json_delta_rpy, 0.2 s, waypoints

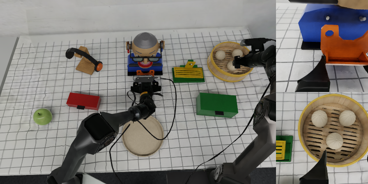R 489 -487 132, 49 -6 -87, 0 -100 7, 76. L 461 -27 44, 87 -2 -49, -3 -100 -1, 70. Camera 4 3 857, 44 1 -90, -3 -100 -3

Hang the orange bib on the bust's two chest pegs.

{"right": {"position": {"x": 2.9, "y": 1.4, "z": -11.8}, "rotation": {"roll": 2.3, "pitch": 1.2, "yaw": 1.1}, "grip": 0.75}, "left": {"position": {"x": 0.9, "y": 0.9, "z": 2.0}, "rotation": {"roll": -0.1, "pitch": -0.1, "yaw": 0.0}, "grip": 0.65}}
